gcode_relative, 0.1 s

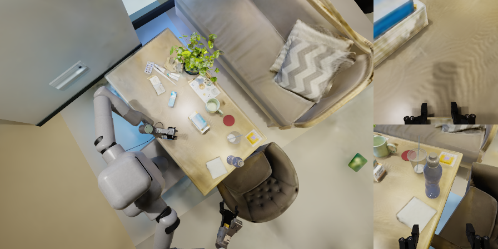R 253 -447 307, 75 29 -59, 35 -94 -1, 70. L 296 82 27, 50 -53 -68, -73 -68 0, 36. Camera 275 -44 1366, 10 9 -99, 74 -67 1

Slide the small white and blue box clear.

T2 G91 G1 X-3.5 Y5.2 Z-0.1 A0.1 B-0.2 C1.3 S36.5
